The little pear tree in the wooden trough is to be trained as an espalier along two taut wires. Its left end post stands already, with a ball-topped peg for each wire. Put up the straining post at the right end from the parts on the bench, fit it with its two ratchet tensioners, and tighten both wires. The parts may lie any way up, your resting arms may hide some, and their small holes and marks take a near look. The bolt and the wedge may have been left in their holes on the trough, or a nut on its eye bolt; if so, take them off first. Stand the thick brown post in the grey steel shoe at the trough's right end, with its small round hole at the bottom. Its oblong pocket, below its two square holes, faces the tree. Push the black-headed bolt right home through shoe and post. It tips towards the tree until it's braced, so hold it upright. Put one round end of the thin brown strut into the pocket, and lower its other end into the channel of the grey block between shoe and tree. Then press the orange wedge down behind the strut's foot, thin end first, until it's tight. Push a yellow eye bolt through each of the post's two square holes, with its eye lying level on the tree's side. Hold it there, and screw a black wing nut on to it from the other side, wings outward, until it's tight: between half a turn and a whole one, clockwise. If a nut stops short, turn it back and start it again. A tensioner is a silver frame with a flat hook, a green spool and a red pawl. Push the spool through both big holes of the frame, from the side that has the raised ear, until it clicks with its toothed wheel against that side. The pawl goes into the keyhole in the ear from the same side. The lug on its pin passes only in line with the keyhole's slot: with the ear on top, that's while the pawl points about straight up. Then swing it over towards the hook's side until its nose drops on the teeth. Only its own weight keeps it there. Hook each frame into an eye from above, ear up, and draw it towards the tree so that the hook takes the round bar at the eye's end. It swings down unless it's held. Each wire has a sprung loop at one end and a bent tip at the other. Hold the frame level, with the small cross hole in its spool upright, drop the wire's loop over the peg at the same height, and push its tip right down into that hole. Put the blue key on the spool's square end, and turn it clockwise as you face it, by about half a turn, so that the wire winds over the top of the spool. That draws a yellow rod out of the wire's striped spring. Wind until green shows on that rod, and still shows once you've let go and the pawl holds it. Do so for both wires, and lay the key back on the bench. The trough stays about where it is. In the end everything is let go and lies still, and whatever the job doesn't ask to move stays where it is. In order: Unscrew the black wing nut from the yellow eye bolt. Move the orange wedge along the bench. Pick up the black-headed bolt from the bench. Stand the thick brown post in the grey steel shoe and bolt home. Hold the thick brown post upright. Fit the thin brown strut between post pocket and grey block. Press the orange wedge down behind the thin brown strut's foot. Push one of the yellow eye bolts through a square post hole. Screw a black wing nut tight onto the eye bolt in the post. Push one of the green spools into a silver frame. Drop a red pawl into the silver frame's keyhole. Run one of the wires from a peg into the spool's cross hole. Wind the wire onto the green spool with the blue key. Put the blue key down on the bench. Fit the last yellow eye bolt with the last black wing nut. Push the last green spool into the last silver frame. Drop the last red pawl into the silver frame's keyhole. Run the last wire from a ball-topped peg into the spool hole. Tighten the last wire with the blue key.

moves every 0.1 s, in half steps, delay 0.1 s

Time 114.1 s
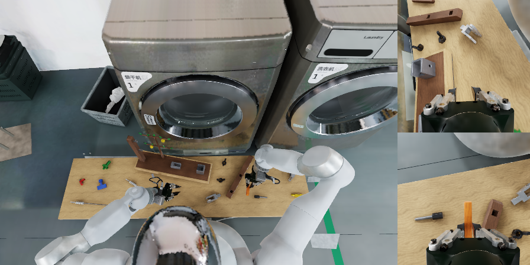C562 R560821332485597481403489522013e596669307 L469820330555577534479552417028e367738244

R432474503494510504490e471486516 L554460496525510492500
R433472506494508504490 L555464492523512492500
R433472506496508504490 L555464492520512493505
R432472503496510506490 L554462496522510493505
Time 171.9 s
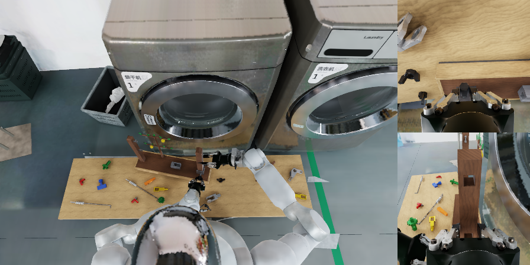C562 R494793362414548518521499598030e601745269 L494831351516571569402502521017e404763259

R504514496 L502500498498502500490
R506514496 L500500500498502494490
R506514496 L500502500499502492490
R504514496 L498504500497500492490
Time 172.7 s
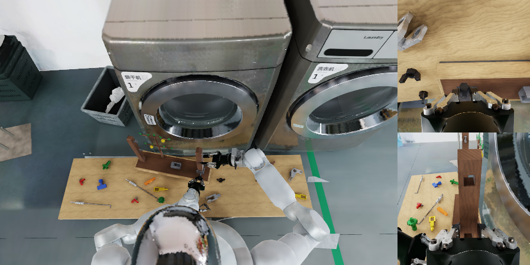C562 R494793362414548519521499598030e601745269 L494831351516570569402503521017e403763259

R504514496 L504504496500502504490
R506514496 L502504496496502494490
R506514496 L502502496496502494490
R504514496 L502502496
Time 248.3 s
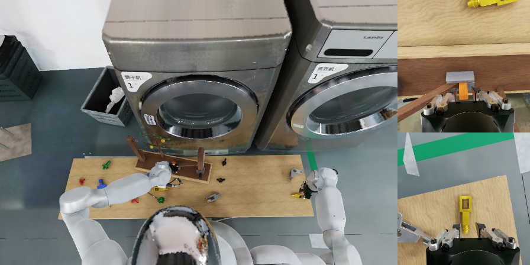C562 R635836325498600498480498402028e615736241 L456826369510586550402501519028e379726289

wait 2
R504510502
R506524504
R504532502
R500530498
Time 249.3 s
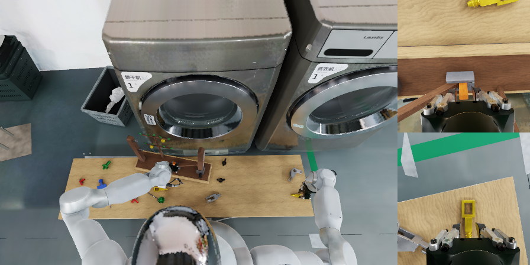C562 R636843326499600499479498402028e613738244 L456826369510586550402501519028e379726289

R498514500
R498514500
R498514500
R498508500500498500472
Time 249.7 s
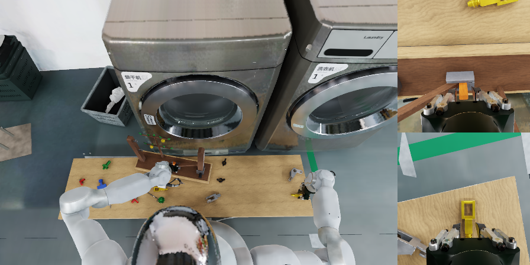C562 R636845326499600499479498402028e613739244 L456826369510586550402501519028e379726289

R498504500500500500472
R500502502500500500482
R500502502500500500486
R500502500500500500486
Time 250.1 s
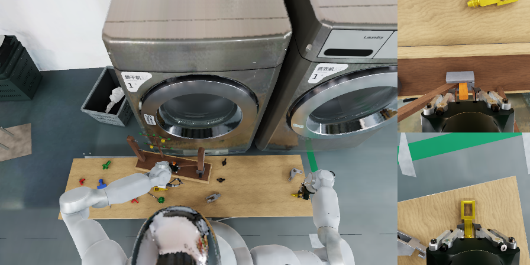C562 R636846326498600498480498402014e612739244 L456826369510586550402501519028e379726288

R498502498500500500486
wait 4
R492480499500496498490 L499482490
R484462499502492498490 L497462478500502498500
R470452504504484496490 L504454472497506492500
R458454505504478494490 L508456470493508485500
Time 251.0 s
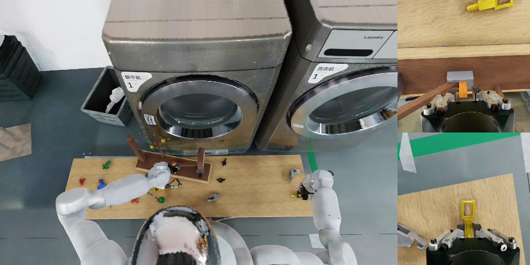C562 R633842325499600499484499401014e614738242 L456822366512586549402502520028e376723287

R439462506504470496490 L514462473491512481500
R435468506506466494490 L514466473491514479500
R454478503504476496490 L509478483493508483500
R450480501504476496490 L509480483493510483500
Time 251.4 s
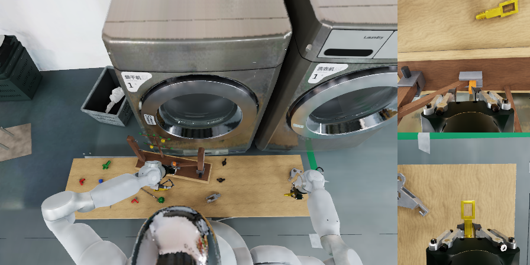C562 R620836325502600502505502400014e616734236 L458815360528587541405517528028e369717282

R442476502504470494490 L518476475490514477500
R448480502502476496490 L505478486493508483500
R450480503504476496490e516472499 L505480486491510483500
R442476500504470494490e520466499 L514476477488514477500
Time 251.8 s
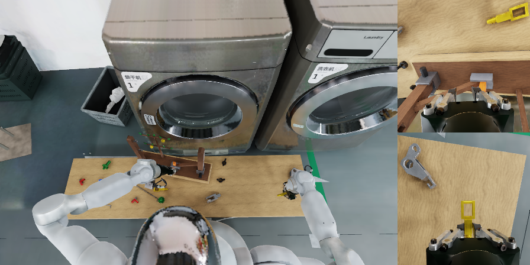C562 R610832325505600506522505403014e618731234 L463811354545584531413534535028e365714278

R452480499502476496490 L501482490493508485500
R450480501504476496490 L503482488493510485495
R442478500504470494490 L514476477490514477495
R448482500504476496490 L501484488493508483500
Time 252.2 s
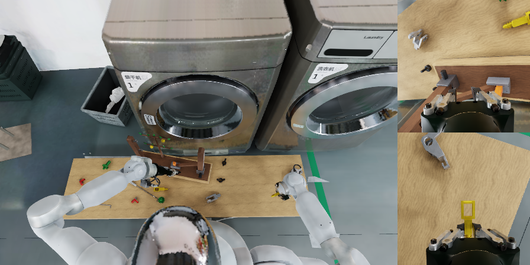C562 R599829325507599509541506409014e620727235 L466807350559578520422549540025e363712277

R448480500504476496490e509482511 L501484486491508485500e495478508
R440478500504472494490e511482515 L512478477489514479500e499476512
R452482501502476496490 L501486486493510485500
R450482499502476496490 L499490484491508485500
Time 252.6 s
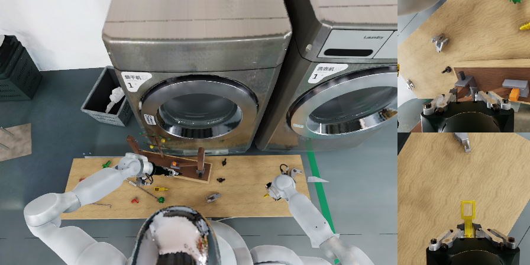C562 R588825325507599513556507417014e621726236 L467803346570571510432561542024e363709278

R442476500504472494490 L510478477487512479500
R446482500504476498490 L505486486491510485500e505486516
R446484500504476498490 L507486486493510483500e508486523
R438478502504472494490e501500522 L512478477490514477500
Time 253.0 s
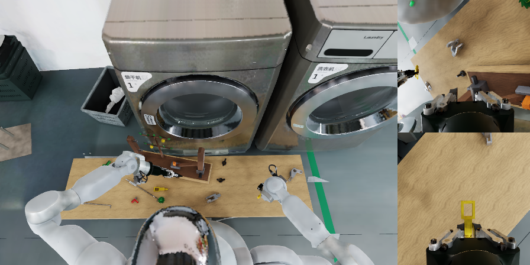C562 R579822325508598517570507429014e621726238 L470798342580560499446573542024e364708280

R444482498502478498490e503496522 L503490484491510485500
R448484497502476496490 L505488486491510485500
R442480498504470494490 L512478477489514479500
R442482498504476498490 L507488484491510485500e516492527
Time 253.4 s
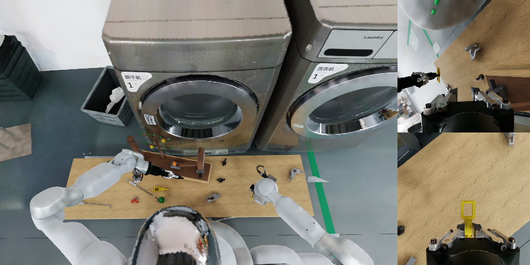C562 R569819325508598520581506441014e620727241 L472795338586549488459581542024e366708283

R444482498502478498490 L505490484491508485500e518490529
R438478502504472496490e492510530 L507480478489512479500
R444482500504476498490e496502530 L505490482491510485500
R446484494502476496490 L503494488493508489500
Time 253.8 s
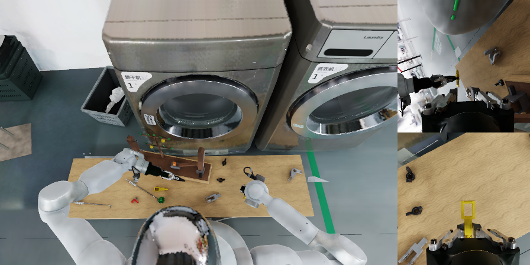C562 R555815325505597525591505459014e618731246 L475791333591535477475589538024e370708289

R440480498504470494490 L507488484493508485500
R444482500504476498490 L505494488495506490500e518496523
R446484498502478498490e490506535 L501500492496504494500e516490523
R438480502504472494490e489506547 L500496496498504496500
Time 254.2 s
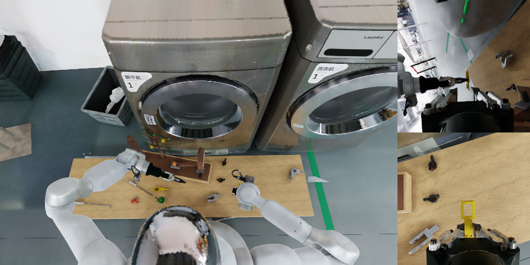C562 R545812325504596528597503475014e615734251 L476789331592527471484592535024e373709292

R448484499504476496490 L500498496
R444484494502476498490
R438478498504472494490
R444482500504478498490e489496549 Le507490511
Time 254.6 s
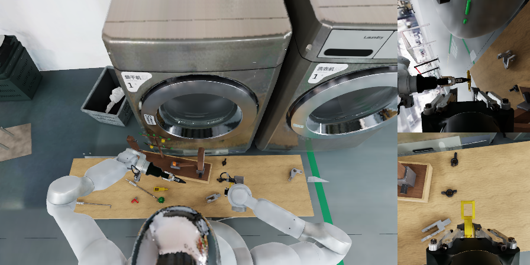C562 R536809324503595530600500492014e613736257 L476788330592526470485593534024e374708294

R442484498504476498490e492486558 Le507488513
R444482498505470492490
R448486495502476496490
R444482498502476498490e481494551
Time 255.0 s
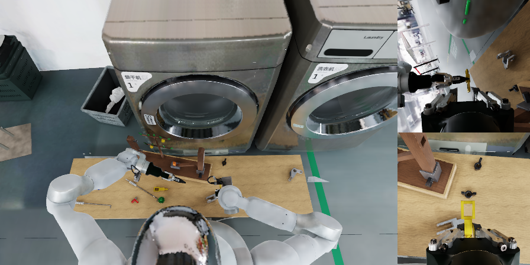C562 R524805324499594533599497510014e609736268 L476788330592526470485593535024e375707295

R438478500504472496490e475488567
R450484499504478496490 Le509488513
R448486495502476496490 Le509488515
R438480498504470494490e467482570
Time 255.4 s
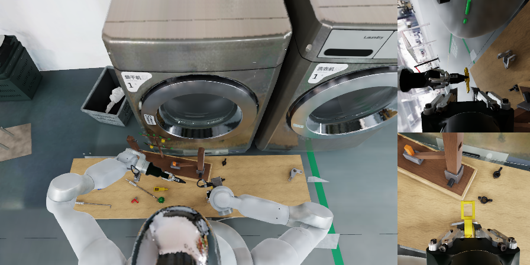C562 R513802324496594535596495527014e604736278 L476788330592525470485593535024e375706296

R448482500504478496490e473472566
R450486497502478496490
R448486499502476496490
R450484501504476496490
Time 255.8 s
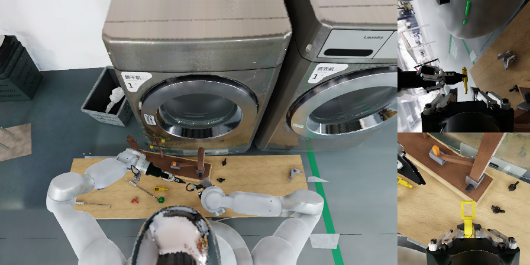C562 R500798324491593536589491545014e598732290 L476788330592526470485593535024e376705296

R472492500502486498490e483470543
R478492501502490498490e485464541 Le509492511
R480492503502490496490 Le509490513
R476494498502488498490
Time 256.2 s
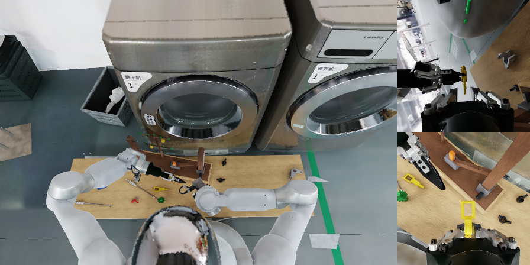C562 R495796323489593536584489553014e593726298 L476788330592526470485593535024e376704297

R480494501502490498490e484464535
R484494501502494498490e485452541
R490494503502494498490
R490498497500494498490
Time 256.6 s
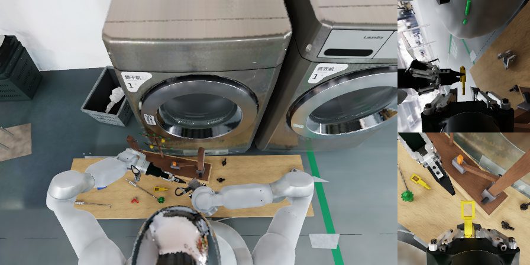C562 R491795324488592537581487557014e590721304 L476788330592526470485593535024e376704297

R488496503502494498490e486460529
R486494503502494498490e484448535
R494496502
Le507494509
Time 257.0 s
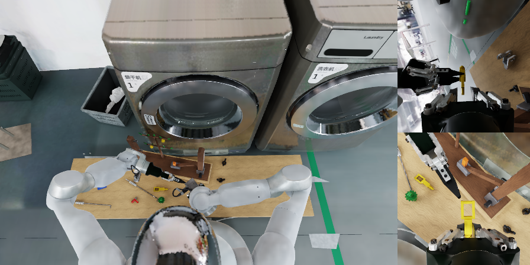C562 R489794324488592537578486561014e587716309 L476788330592526470485593535024e377704298

Re502484506 Le507496509
Re502484504
hold
hold
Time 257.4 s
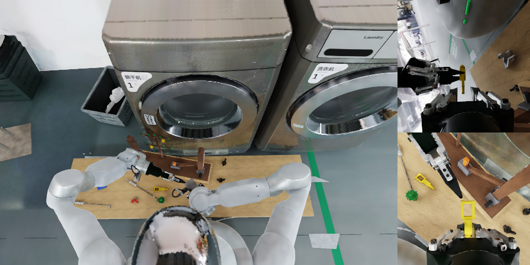C562 R489794323488592537578486561014e587714310 L476788330592526470486593535024e377703298

hold
hold
hold
hold
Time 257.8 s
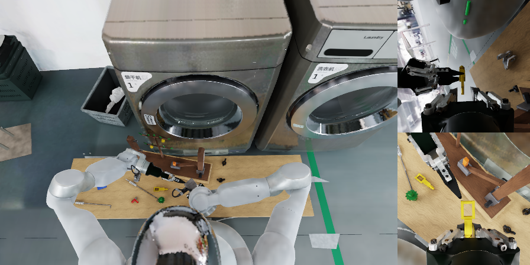C562 R489794324488592537578486561014e587714310 L476788330592526470485593535024e377703299

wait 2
L510500497496502498500
L522502493494504496500
L524508494496502496500
L518508495496500498500
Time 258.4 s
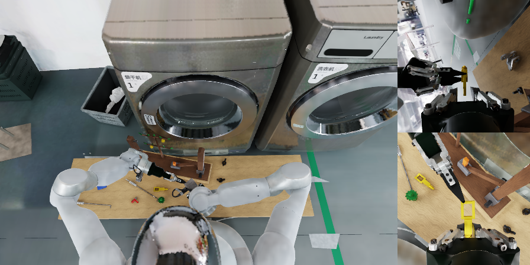C562 R489794323488592537578486561014e587714310 L479788329592523468488594533024e379704300

L512506497
L512504497
L512504497
L514504495
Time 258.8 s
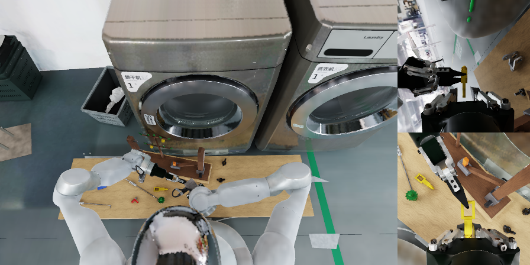C562 R489794323488592537578486561014e587714310 L482789328592522468489594532024e381706301

L510504495
L508502497
L510502497
L508502497500500500476
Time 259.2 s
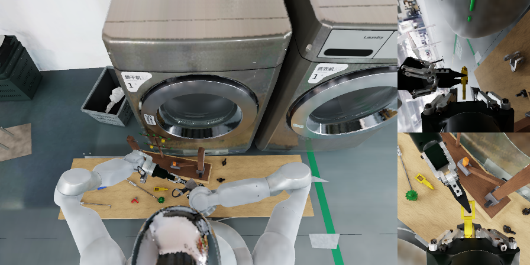C562 R489794323488592537578486561014e587714310 L484790328592522468489594531024e381706301

L504502498500502500476
L500502500500500500487
L500500500500500500494
L500500500500500500494
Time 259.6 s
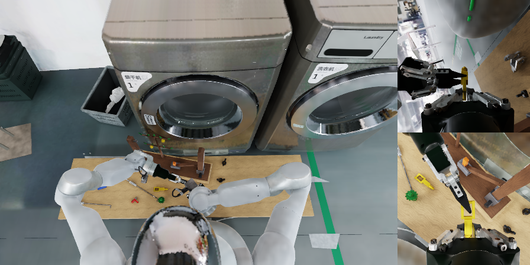C562 R489794324488592537578486561014e587713310 L485790328592522467489594532006e381706301

L500500500500500500495
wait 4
R500500500500498500514
R500500500500498500512
R500500500500500502510
hold
hold
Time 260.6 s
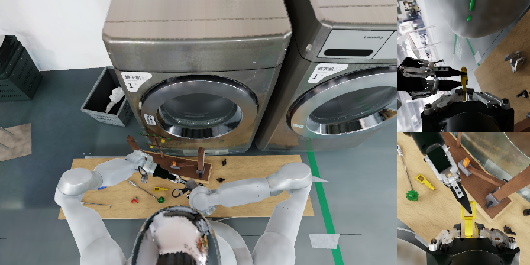C562 R489794324487592537578486561025e587713310 L485790328592522467489594532006e381707301

hold
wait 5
R504480494 L492504530494486496495
R509458489500498498500 L486506559488474493495
R505466492e497444520 L485510543492482495495
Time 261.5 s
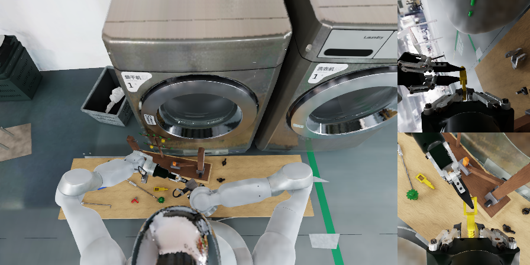C562 R490792323488592536578486561025e588711310 L484790331594519472489595528006e381708301

R506470500500490498500e499426522 L485506549492482495495
R518466505501484492500 L486506563489472491495
R514476507500490494500 L487508543492482495495
R515480515500484494500e508434505 L485510541492482497495
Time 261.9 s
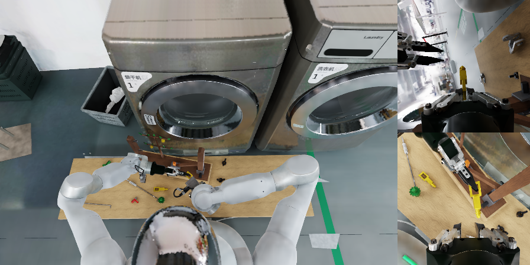C562 R492785323487593536573484567025e589698312 L481792342598513487489598518006e381713298

R522476526499472490500e512412501 L484504565488474493495
R522486526503484490500 L487508539492482495495
R522496528503484490500 L487510541494482496495
R524496530499470486500e480366503 L486504559491476491495
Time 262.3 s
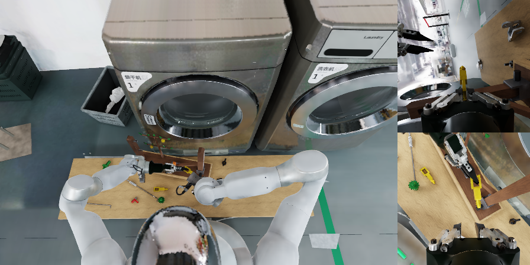C562 R494782326487593533561481577025e590685312 L479792350600509500491599511006e381716297

R533494544501468484506e454312499 L482512561488474493495
R545504545503468480506 L484510557488476495495
R546514537499468480506 L487506547490480495495
R539514539499468482500e445406488 L489504541492482495495
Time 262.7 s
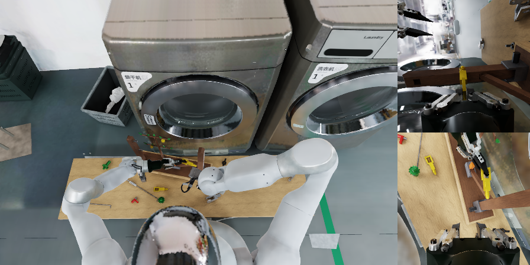C562 R499781333487595530538477589031e583659312 L476794362598505517495600502006e382720295

R539514543501466482500e451430491 L494504528496488496495
R537518541501466482500 L497502518498494498495
R535520540501468484500 L499500512
R533522540501468484500e446462500 L500500506
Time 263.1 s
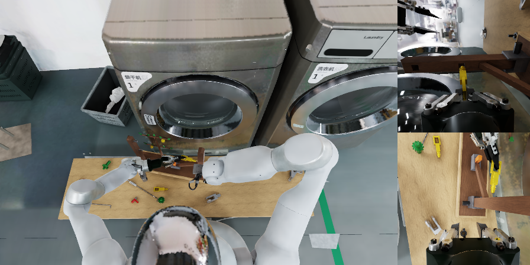C562 R505784340491596527510474596032e574646310 L475795367597503524497600498006e382722295

R533524540501468486505e428456501 Le507490513
R537528543501466482505 Le507490513
R537532541499468482505
R531534542501468484500
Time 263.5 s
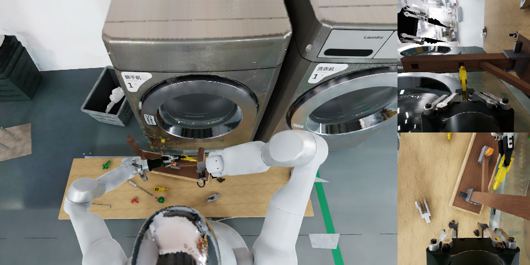C562 R511789347494597525483475595037e564641311 L475795367597503524497600498006e383721296

R533538542501466484500
R532542538499466484500
R531544540501468484500
R531548540501468486500e500546524
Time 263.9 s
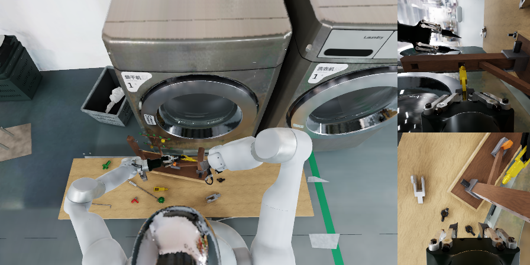C562 R517798356498597524454478586038e556645315 L475795367597504524497600498006e383721296

R531552540501466486500e516556525 Le505490510
R527552542501468488500 Le505490510
R525554540501468486500
R530556538499468486500e503560522
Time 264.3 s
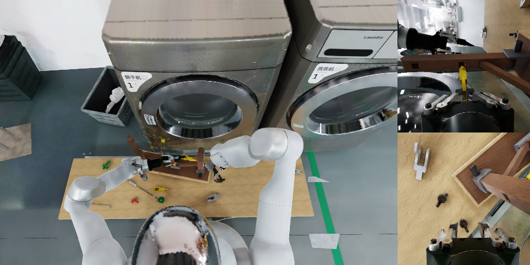C562 R523809363502597524431484571038e555655320 L475795368597503524497600499006e384720297

R520536525499482490500e529550514
R514536529500486494500
R514548535503474492500
R518542525501480492500e511548511
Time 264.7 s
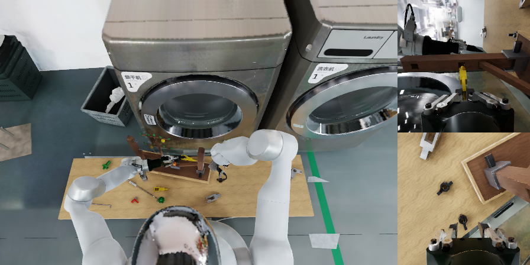C562 R527818368505597523421490560038e556664322 L475795367597504524497600498006e384720298

R516540523501484492500e524552508
R510542527502484496500 Le505492510
R511540521500484494500 Le507490511
R509522517500490496500
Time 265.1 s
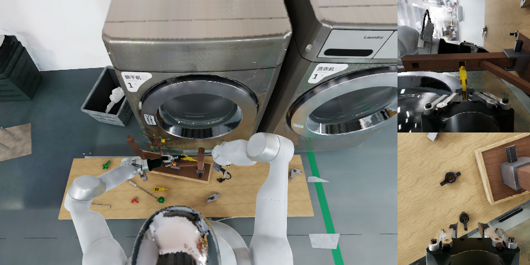C562 R530827372507597524412494548038e557673324 L475795368597503525497600498006e384719298

R505518514500492496500e522534499
R505520512502492496500e530538500
R501522508500496500500
R503514512
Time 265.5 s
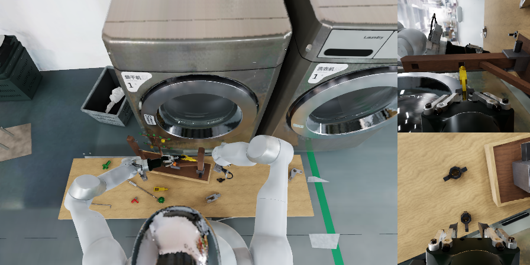C562 R532832373508597525409497542038e559679325 L475795367597503524497600498006e385719299

R503512512502496498500
R501510508e518522497
R500510504500496498500e524526496
R499510508500498500500
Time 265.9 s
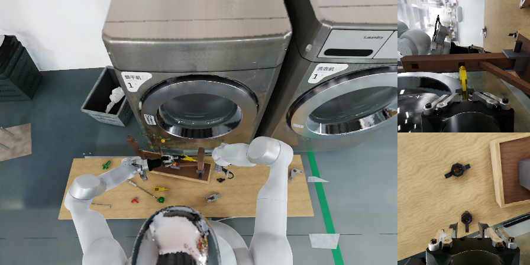C562 R532834375509596525408499539038e560683325 L475795367597503524497600498006e385718299

R499510510
R502506506
R498502504
R498500504
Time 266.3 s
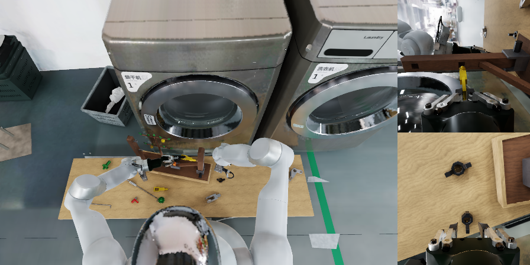C562 R533836375509596525408499538038e561686325 L475795367597503524497600498006e385718299

hold
hold
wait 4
R504510502498498500500
R508522507498496500500
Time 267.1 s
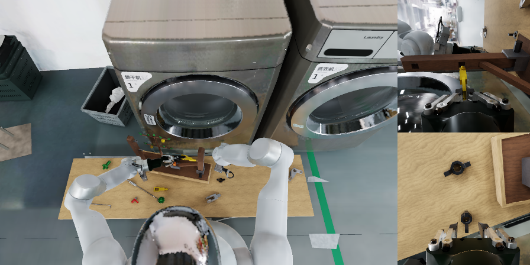C562 R533837376509596525407499537038e561687325 L475795367597503524497600498006e385718299

R509528509
R508524507e516532495
R506516506e522528493
R504512504
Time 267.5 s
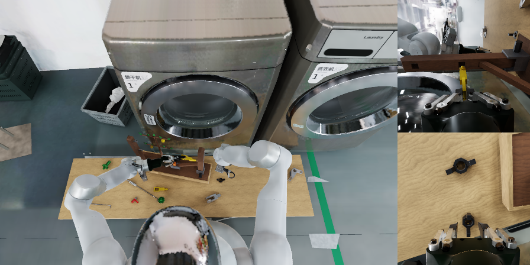C562 R534842377509597525407499536038e562692324 L475795367597503524497600498006e385718299

R504512506
R502514504500500502500
R500512506
R502508506
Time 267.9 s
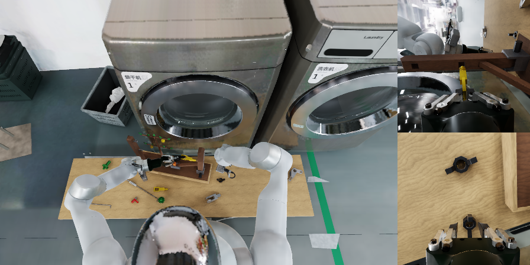C562 R535844377508597525407499536038e563695324 L475795367597503524497600498006e385718299

R500508504e514520495
R498506502500500500461e514516495
R500502500500502500461
R502498504500500500473
